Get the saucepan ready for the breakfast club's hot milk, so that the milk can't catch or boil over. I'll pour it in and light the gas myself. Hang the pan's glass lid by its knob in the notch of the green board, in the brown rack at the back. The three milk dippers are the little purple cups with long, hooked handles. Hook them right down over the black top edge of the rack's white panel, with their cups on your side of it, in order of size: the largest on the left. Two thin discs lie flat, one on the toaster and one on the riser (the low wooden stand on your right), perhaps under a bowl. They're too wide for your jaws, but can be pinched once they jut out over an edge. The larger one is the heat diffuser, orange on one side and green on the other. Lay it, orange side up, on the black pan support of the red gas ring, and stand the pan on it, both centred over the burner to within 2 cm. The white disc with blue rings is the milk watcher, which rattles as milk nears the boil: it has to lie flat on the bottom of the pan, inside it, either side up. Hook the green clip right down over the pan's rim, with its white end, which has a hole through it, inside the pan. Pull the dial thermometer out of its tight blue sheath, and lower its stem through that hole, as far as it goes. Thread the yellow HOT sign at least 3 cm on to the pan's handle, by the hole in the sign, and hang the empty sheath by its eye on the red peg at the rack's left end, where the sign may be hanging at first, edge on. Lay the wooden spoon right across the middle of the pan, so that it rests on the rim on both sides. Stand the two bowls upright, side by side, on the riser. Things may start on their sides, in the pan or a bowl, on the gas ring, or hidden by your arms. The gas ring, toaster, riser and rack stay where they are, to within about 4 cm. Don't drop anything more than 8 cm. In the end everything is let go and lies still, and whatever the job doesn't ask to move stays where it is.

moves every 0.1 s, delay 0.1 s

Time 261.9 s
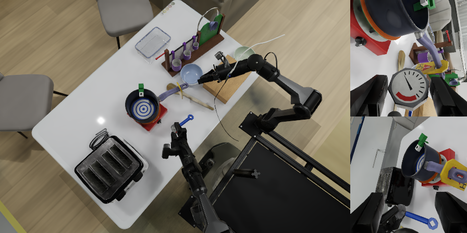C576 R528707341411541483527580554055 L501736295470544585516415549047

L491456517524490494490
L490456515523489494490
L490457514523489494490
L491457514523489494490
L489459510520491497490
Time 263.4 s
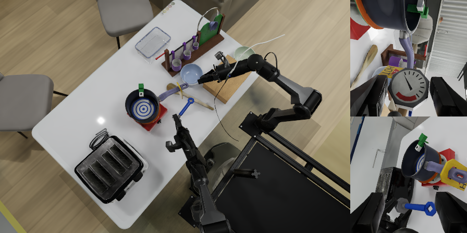C576 R528707341411541483527580554055 L502731304464530589482405525047

L489467501511495505490
L492475499509496504490
L494483498506497503490
L496489498504498502490
L499494499
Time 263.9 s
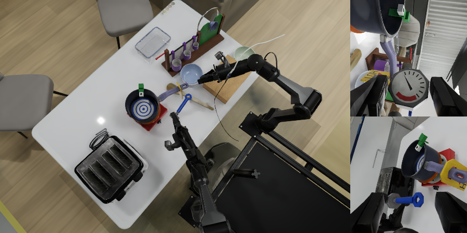C576 R528707341411541483527580554055 L499724305459520589485402516047

L500497499
hold
hold
hold
hold
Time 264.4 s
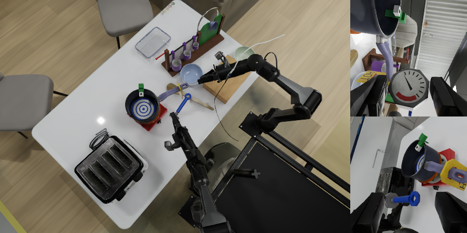C576 R528707341411541483527580554055 L499723305459519589486402515047

L505507506501500493490
L511513512503499486490
L510511516508496482490
L505507518511493481490
L501502518514490482490
L500499519516489483490
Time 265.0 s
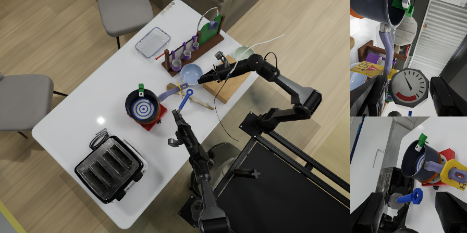C576 R528707341411541483527580554055 L502724310457517589467406503047

L500500519517488484490
L500502519517488485490
L500502512511492490490
L501503511510492492490
L502503511510492493490
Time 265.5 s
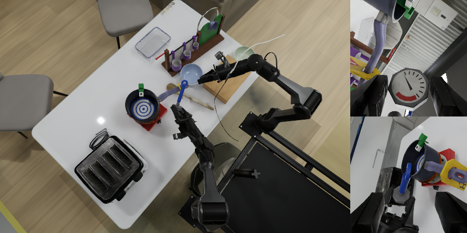C576 R528707341411541483527580554055 L502724316446509584453415478047

L503503511511492493490
L503503508508496495490
L503502507507497496490
L504502507507496497490
L505503508508495497490
